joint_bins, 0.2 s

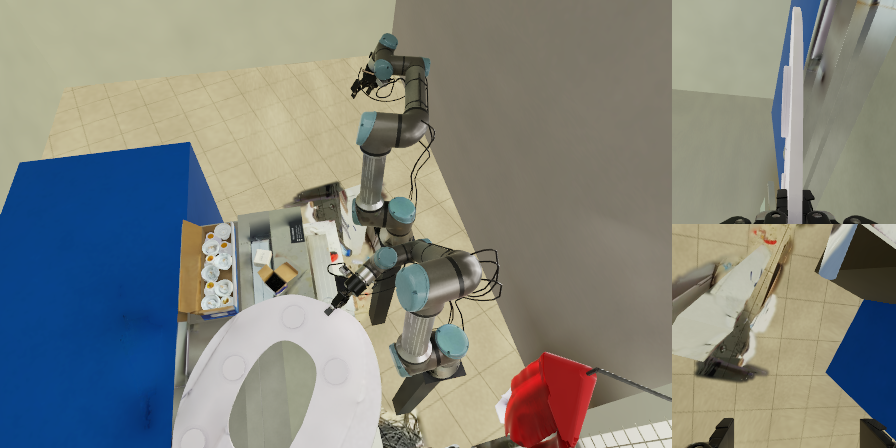R joints -19 -83 85 -95 -70 -40, 37 -881 337, 32 -15 -94, 89 40 24, 87. L joints 4 -80 130 -71 -29 104, 384 68 150, 84 51 -18, -11 -16 -98, 10. Camera 471 607 1543, -12 -55 -83, -98 21 0

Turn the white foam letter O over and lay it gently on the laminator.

128 128 128 128 128 128 254 125 134 131 125 127 124 0
